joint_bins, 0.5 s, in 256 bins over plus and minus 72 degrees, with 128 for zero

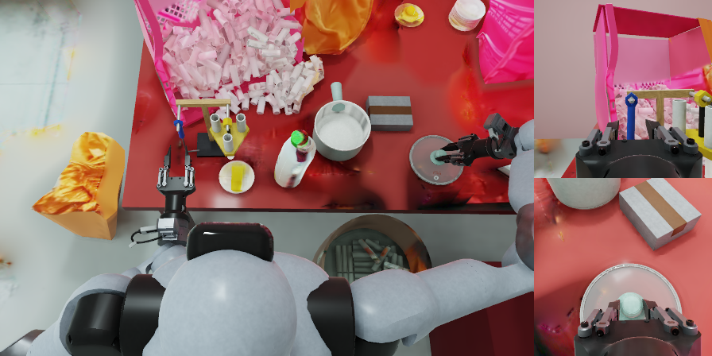R joints 0 22 -48 45 34 5 -74, 486 -555 43, 26 43 -87, 86 -51 0, 33. L joints 83 -48 6 -128 -16 -5 -54, 422 179 198, 100 3 -1, 3 -100 0, 39. Camera -39 -33 1208, 36 -1 -93, 0 -100 1

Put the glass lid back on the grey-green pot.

138 118 130 153 125 108 127 0 128 128 128 128 128 128 128 113
